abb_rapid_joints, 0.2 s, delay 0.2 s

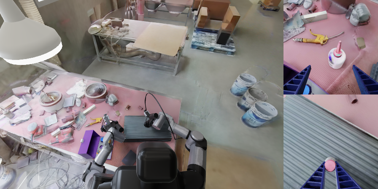R joints -74 -41 61 -84 -61 63 -63, 527 -43 154, 45 30 -85, 55 -83 0, 20. L joints -28 29 -15 -113 -11 92 36, 508 312 190, 70 42 -58, 51 -86 -1, 83. Camera -73 43 1234, 66 -3 -75, -2 -100 2
T_ROB_R: MoveAbsJ [-74.5,-40.8,60.5,-84.1,-61.1,62.5,-62.7], vmax, fine, tool0;
T_ROB_R: g_MoveTo 19.7;
T_ROB_L: MoveAbsJ [-28.4,28.5,-15.1,-113.1,-11.0,92.2,36.1], vmax, fine, tool0;
T_ROB_L: g_MoveTo 83.5;

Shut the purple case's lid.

T_ROB_R: MoveAbsJ [-74.1,-40.6,59.9,-84.1,-60.9,62.9,-62.9], vmax, fine, tool0;
T_ROB_R: g_MoveTo 5.5;
T_ROB_L: MoveAbsJ [-30.7,33.5,-2.3,-115.9,8.4,103.7,46.1], vmax, fine, tool0;
T_ROB_L: g_MoveTo 84.2;
